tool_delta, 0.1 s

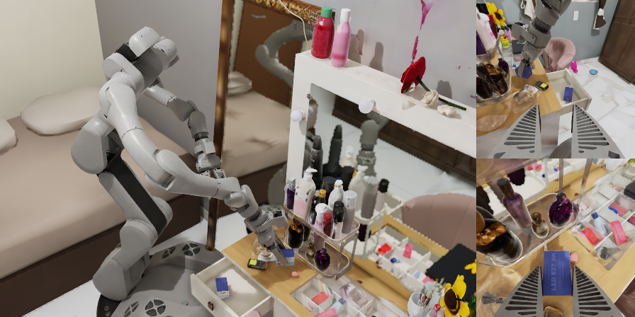R 175 1394 1377, 50 87 2, 3 0 -100, 56. L -83 1273 1602, 28 57 -77, -94 0 -35, 61. Camera 1579, 0 56 83, 100 0 0

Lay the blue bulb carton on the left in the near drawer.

R486526468503500495497 L500500500500500500501
